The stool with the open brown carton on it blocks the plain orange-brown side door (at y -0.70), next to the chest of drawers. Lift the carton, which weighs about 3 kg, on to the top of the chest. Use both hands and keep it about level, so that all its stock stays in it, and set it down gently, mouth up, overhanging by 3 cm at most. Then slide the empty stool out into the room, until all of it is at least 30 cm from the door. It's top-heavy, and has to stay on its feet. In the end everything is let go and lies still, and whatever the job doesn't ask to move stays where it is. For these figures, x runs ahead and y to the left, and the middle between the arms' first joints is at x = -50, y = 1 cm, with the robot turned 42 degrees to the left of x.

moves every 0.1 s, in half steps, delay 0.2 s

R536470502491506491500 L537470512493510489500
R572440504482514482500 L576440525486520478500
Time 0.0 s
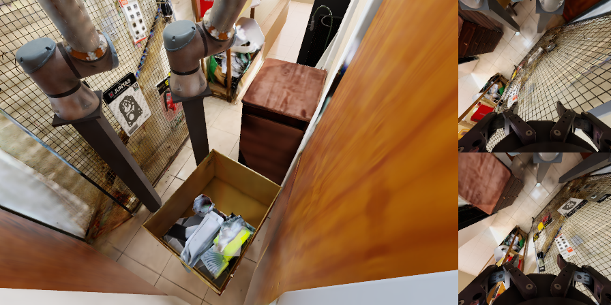C554 R446532529487588546404501471088 L344533498486589543406501467088

R606410504475520473500 L611412533479528469500
R629392501469526468500 L633394535476532463500
R640384494466528466500 L645384531472534461500
R610410493473522473500 L614408521479526469500
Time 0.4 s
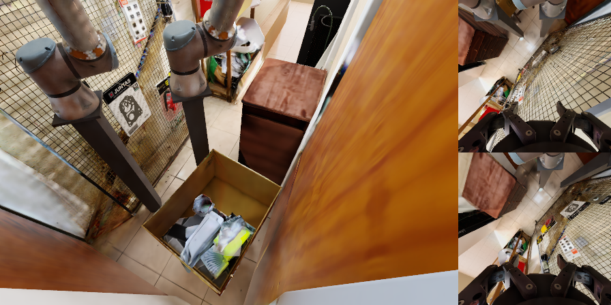C554 R453526530494591541403505476088 L351528500495592540404506473088

R610408489473522473500 L615404515477526469500
R612402485473522471500 L616400507479524471500
R623390480471522469500 L627388503477526469500
R632378475472522467500 L633374495478524467500
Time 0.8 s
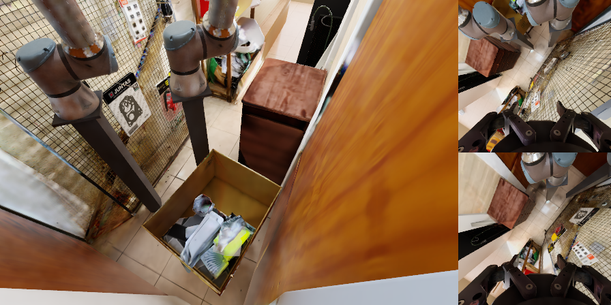C554 R469513529512595528402516485088 L368514503514595529403519485088

R603404478479518475500 L603400494483518474500
R603400476479516473500 L602396488483516474500
R602392472483514474500 L601388483485514474500
R609378466483514472500 L605374478487514472500
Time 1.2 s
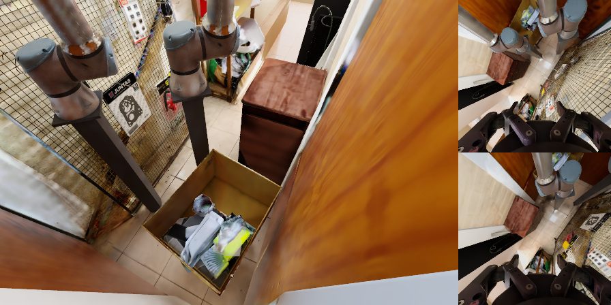C554 R482501527524596517404526491088 L381502503527594520405529491088

R613364461487512470500 L606360470491512473500
R614356457490508469500 L605350466493508473500
R587388466493506477500 L580384471496506479500
R581384463497502477500 L572380466500502480500
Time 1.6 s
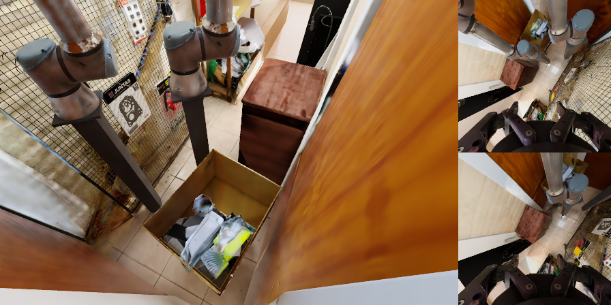C554 R495487523536593509407536494088 L393487501538592513408539495088

R579378461501500476500 L569374462505500478500
R584364453507496475500 L570358454511496477500
R589352446511494473500 L573346446515494476500
R589348440517490472500 L571340440519492476500
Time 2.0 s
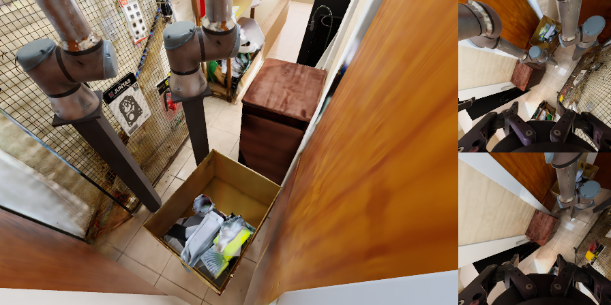C554 R507470518546588507412547495088 L404470496547587512412548496088

R568384451515492478500 L554378452516494482500
R566382449517492478500 L554376448518492480500
R567382443519490476500 L555376442522492480500
R574370434523490472500 L560364432527490477500
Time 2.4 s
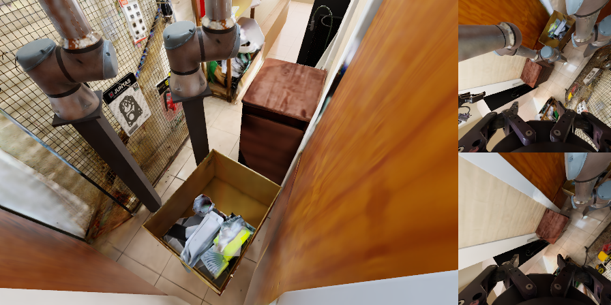C554 R516453511555582514417556495088 L411452490555581520417556497088

R579360425530490469500 L565354423533490474500
R584354419532490467500 L570350415535490472500
R564388437527492475500 L554386434529492477500
R566390433527494473500 L559388428531496477500
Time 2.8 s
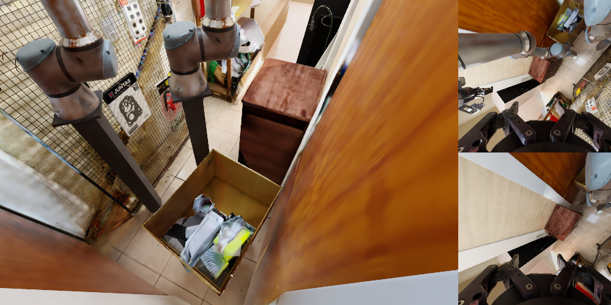C554 R524440505562575523423564498088 L418438483560574530422563500088

R569390427529496471500 L563388425531498475500
R576384418534500468500 L572382416535500472500
R583376407538502464500 L581376405540502468500
R586372397541506460500 L589374395540508464500
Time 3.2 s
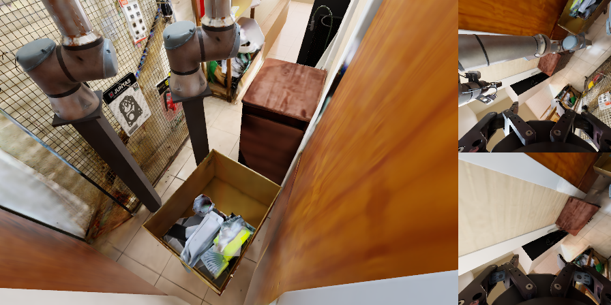C554 R533424495570562535433574505088 L426422473567561542430571508088

R568402419532506469500 L570404419531506471500
R568402415532508469500 L572404416531510471500
R569402409534512468500 L573404412532512469500
R574392402536514464500 L580396401536518466500
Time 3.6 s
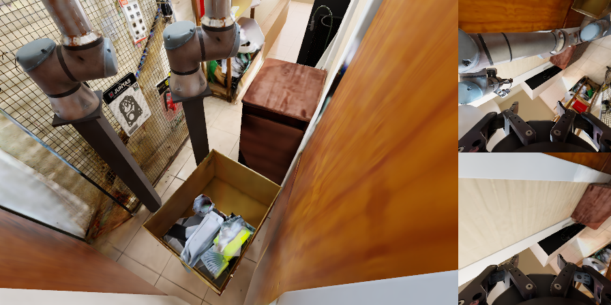C554 R543410484579545542444581518088 L436408462575544549440577521088

R578386386539520460500 L584388387537522462500
R578382378539524458500 L584384379537526458500
R560410402530520467500 L563412405528522469500
R554410396528522467500 L560412400526524467500
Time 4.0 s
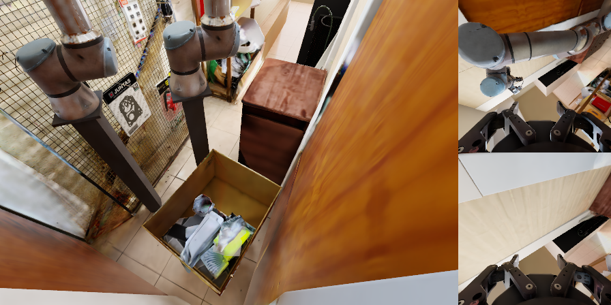C554 R551399474586528542457584532088 L444397451583528548452581535088

R551408389526524465500 L557410394526528467500
R549400375526530463500 L556402380526532463500
R546394362527534459500 L554396365525536461500
R539390354523540458500 L547394358523540458500
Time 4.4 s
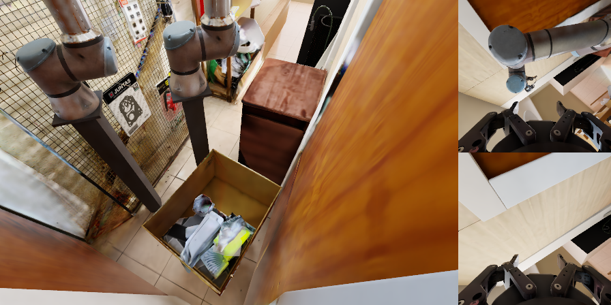C554 R558387461593510536473585546088 L452386439590510541468581549088

R527416384516532468500 L533418389516532470500
R521418386514536467500 L527418386514536469500
R514444417508526479500 L517442419508526479500
R509464443506518485500 L511462443506520485500
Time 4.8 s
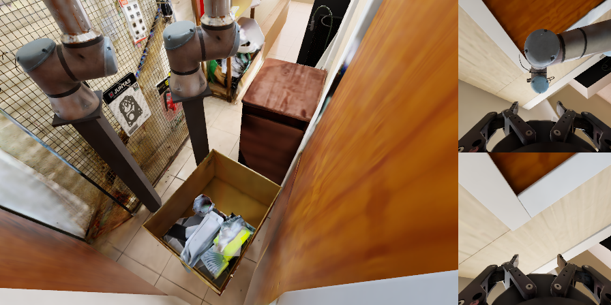C554 R563373444597490521496582557088 L458372422596490526492580560088

R504480466503512492500 L506480466503512492500
R502490484502506496500 L502492482502506496500
R501496492 L501496492
hold
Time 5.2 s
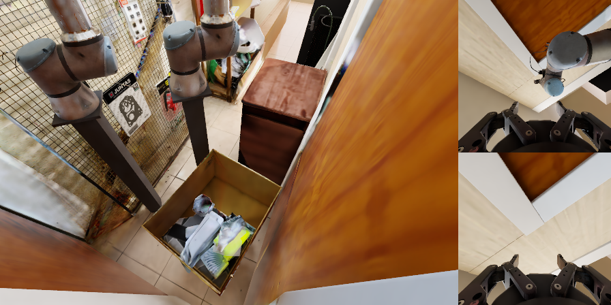C554 R564369437598484514505581559088 L459368416597484519501578562088

hold
hold
hold
hold
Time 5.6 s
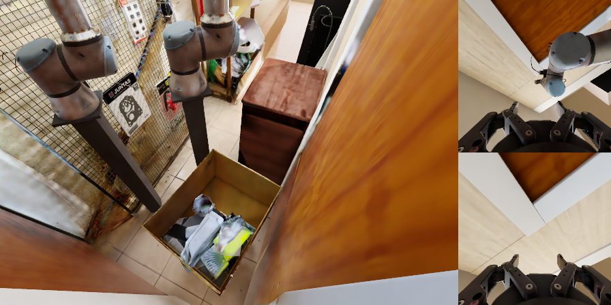C554 R564369436598483512506580559088 L459367415597484518502578562088

R500498496504500500500
R503498474516506500500
R507500440534512500500
R512512399556524502500
R515540355578534505500
R513588314595544511500
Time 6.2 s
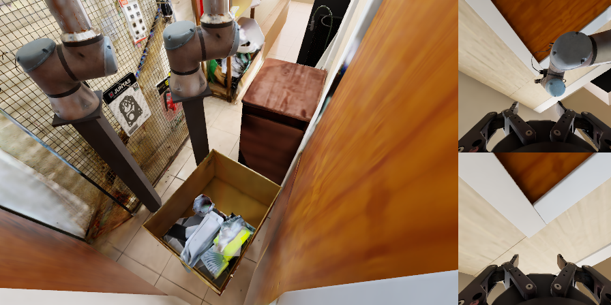C554 R564368433598482509508576564088 L459367415597484518502578563088

R508654288609554519500
R506642330585544518500
R496704326590548524500
R483766335593552535500
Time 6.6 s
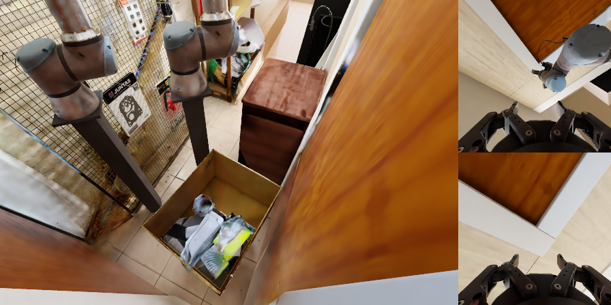C554 R566376413598486487518549585088 L459368415597484518502578562088

R482726373573540529500
R469784382580544537500
R473718420557532529500
R460766429564534538500
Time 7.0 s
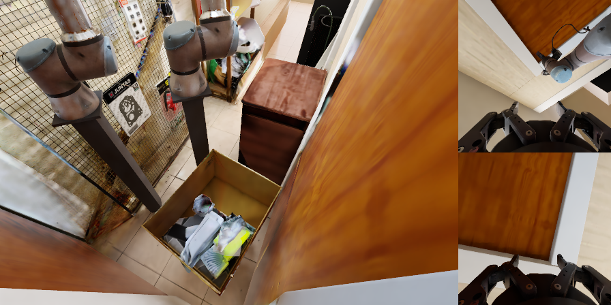C554 R565402394594506466532519593088 L459368415597484518502578562088

R467704454547524530500
R454746462554526536500
R444764477554526538500
R453714487543520531500
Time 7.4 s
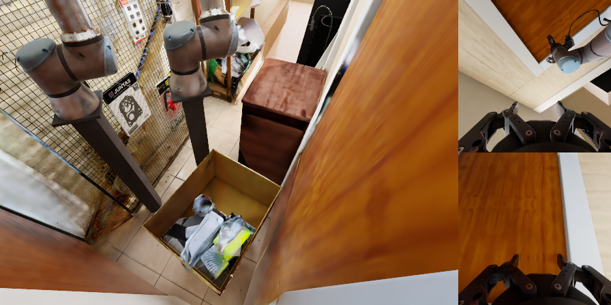C554 R561431384586528458544501590088 L459368415597484518502578562088

R452704494541520531500
R462658500531514524500
R471610503522510517500
R482568502513506512500
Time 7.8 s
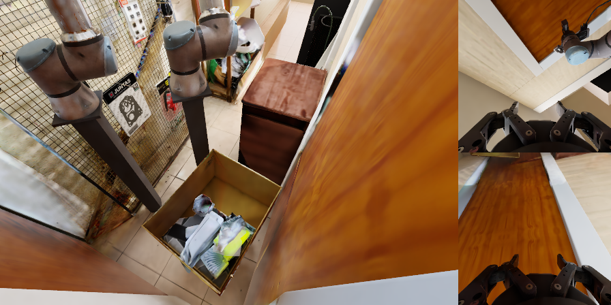C554 R555458382577548458552490585088 L459368415597484518502578563088

R490536503507504507500
R496518502
R498508500
hold
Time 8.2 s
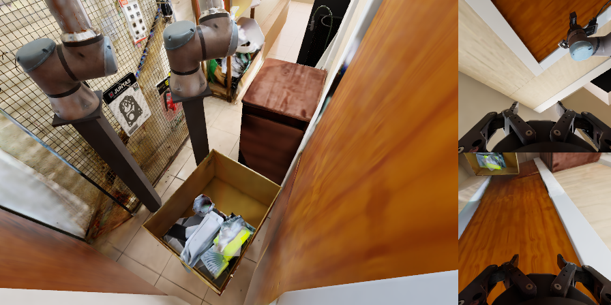C554 R553469383572556459556487582088 L459368415597484518502578563088

hold
hold
hold
hold
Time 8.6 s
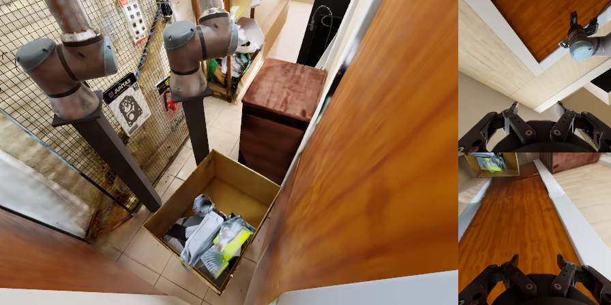C554 R553470383572556459556487582088 L459368415597484518502578563088

R503514492502500502500
R507558471507500507500
R514626445514500518500
R521710420523502529500
R524798410529500544500
R518756430524500537500
R513814443527498547500
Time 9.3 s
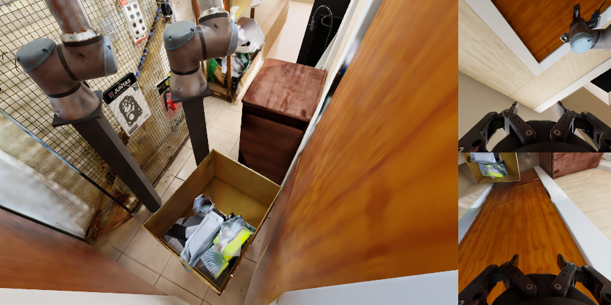C554 R554483377568563462558486581088 L459368415597484518502578563088

R508736467520498537500
R498802482525496547500
R495734493518496538500
R480804516522494551500
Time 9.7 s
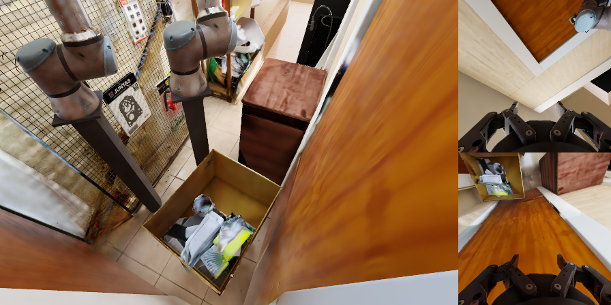C554 R556517369555578470560488579088 L459368415597484518502578563088

R480734518517494540500
R459796546520492553500
R463726542516492540500
R438774569518488552500
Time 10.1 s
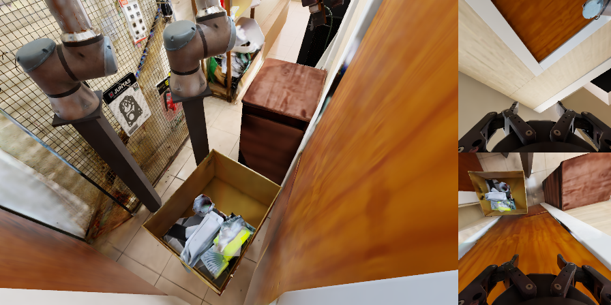C554 R554553370538590479560493580088 L459368415597484518502578563088

R447706558514490540500
R420742583514486550500
R434680567510490537500
R411702588511486546500
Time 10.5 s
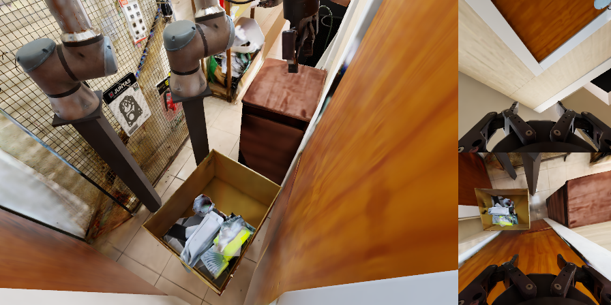C554 R548583377521597487557498582088 L459368415597484518502578563088

R396700599511484548500
R390688600511482548500
R404650586508484539500
R431600560505488527500
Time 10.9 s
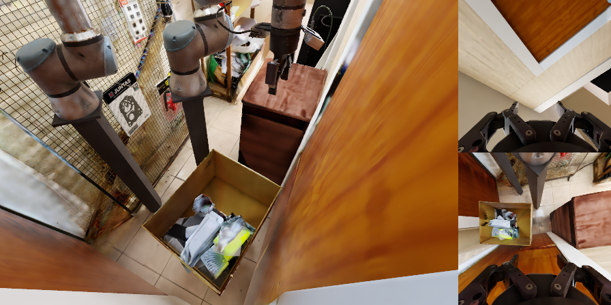C554 R537607387503600492552505585088 L459368415597484518502578563088

R458558535502494516500
R478530520501496508500
R489514509
R496506504
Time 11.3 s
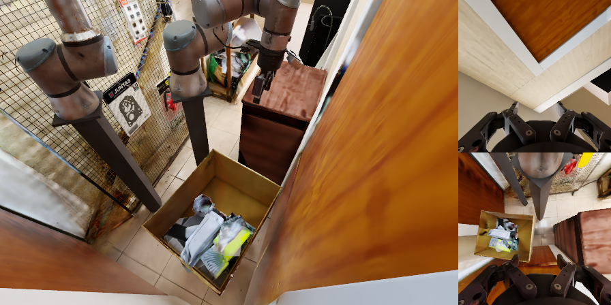C554 R530618394493600494548509587088 L459368415597484518502578563088

R498504502
hold
hold
hold
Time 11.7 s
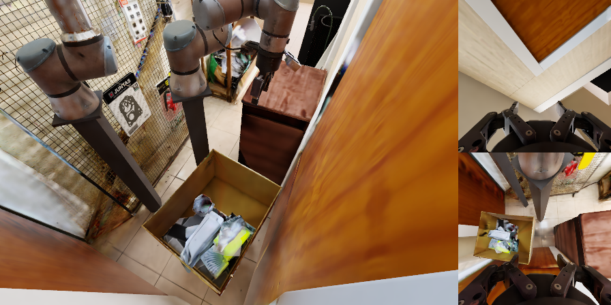C554 R529620395491599494547509588088 L459368415597484518502578563088

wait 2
R502502496
R508516487
R513536471502502500500
R519562456
R523590440504504500500
R526618429504506500500
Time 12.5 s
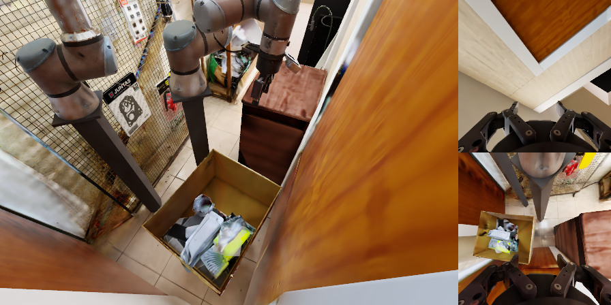C554 R529623393491599495547509588088 L459368415597484518502578563088

R523644420506506501500
R517670419506506501500
R507692424508506501500
R494708433508506501500
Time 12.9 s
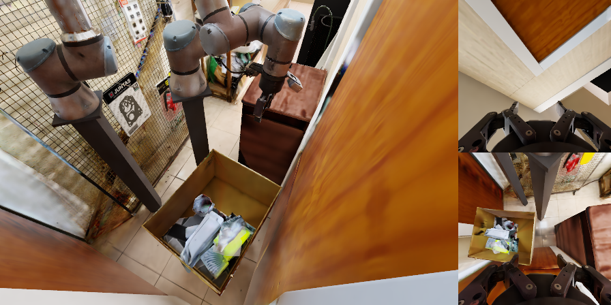C554 R532637384491600497549507587088 L459368415597484518502578563088

R482718448508508499500
R468722464508508499500
R458720483508508499500
R450710500506508499500
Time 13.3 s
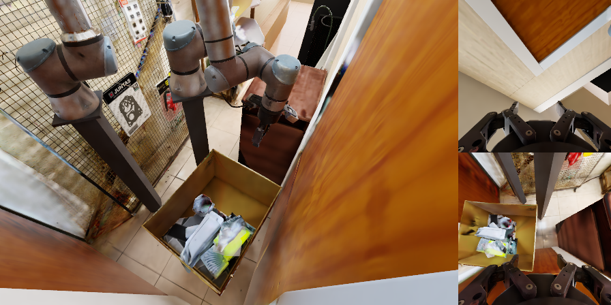C554 R532662377490600501551504586088 L459368415597484518502578563088

R446694516506506499500
R444672528506506499500
R448644532504504498500
R456616533
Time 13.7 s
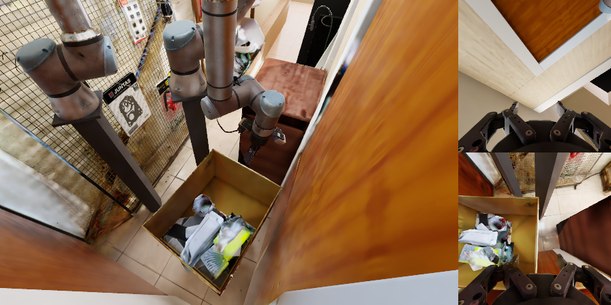C554 R526687377491599504554502584088 L459368415597484518502578563088

R467582526502504500500
R480552518
R489530511
R496516504
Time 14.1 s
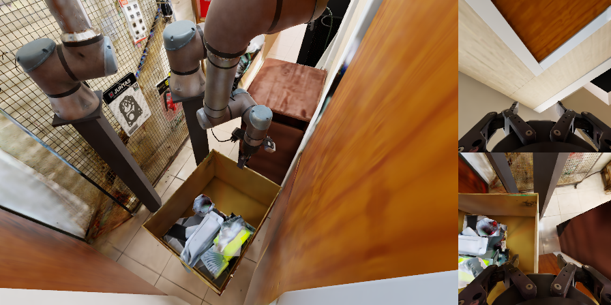C554 R521700380491599505555500584088 L459368415597484518502578563088

R498508502
hold
hold
hold
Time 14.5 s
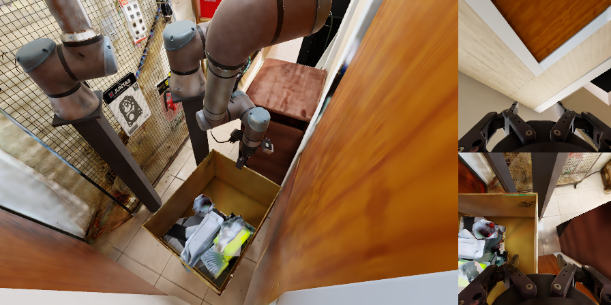C554 R520702381491599506555500583088 L459368415597484518502578563088

L503500494502500500500
L506504479510502501500
L514510451520506504500
L524522418536510506500
L532538383549514510500
